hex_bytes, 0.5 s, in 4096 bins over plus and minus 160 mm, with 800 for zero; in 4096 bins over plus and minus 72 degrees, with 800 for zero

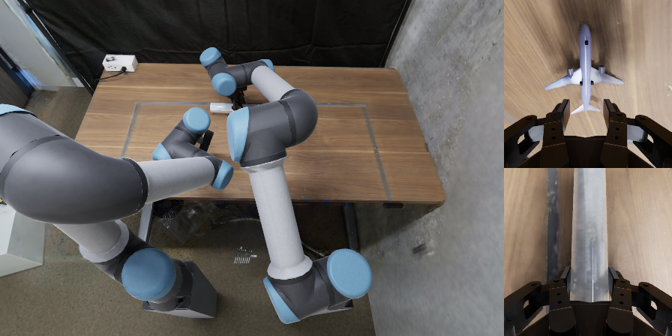R -15 914 836, 42 91 -2, -4 0 -100, 41. L -254 858 587, -40 88 28, -28 17 -95, 40. Camera 941, 2 86 50, 100 -2 0

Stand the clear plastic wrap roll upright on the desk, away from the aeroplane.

7FC80080D800800800FB4800802805800800800867
